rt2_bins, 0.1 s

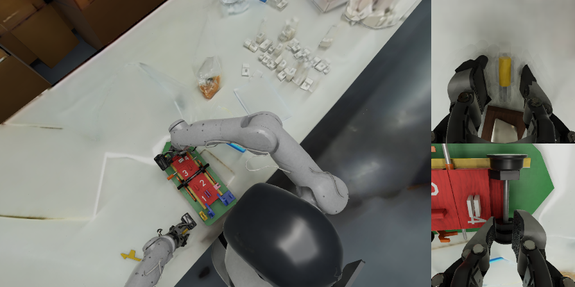R 537 -43 131, 17 19 -97, 98 -13 14, 19. L 269 200 16, -3 -37 -93, -100 10 -1, 35. Camera 209 44 1186, 20 -22 -95, -74 -68 0

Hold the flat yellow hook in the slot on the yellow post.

0 128 128 128 128 128 128 212 128 128 128 128 128 128 184
